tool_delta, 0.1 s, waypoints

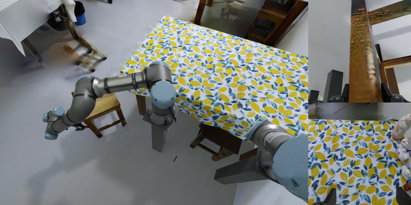R 683 394 489, 23 87 44, 90 -3 -43, 87. L -560 1257 507, 70 70 11, -16 0 99, 50. Camera 1557, 0 87 50, 100 0 0

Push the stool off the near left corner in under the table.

R500500500500500500501 L506505491503501504454
